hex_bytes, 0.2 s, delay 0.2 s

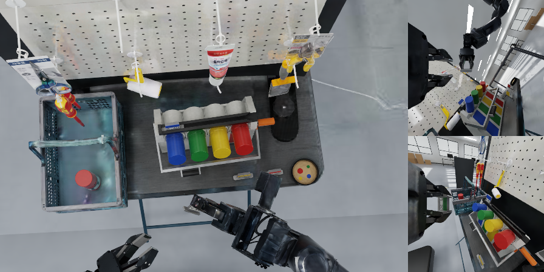R -7 1308 143, -67 61 43, 62 77 -13, 34. L -133 1336 51, 76 -26 59, -44 46 77, 35. Camera 1603, 0 97 22, 100 0 0

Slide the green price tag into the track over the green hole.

8F28927AA7708A0732FFF8038007DA800800800AA0
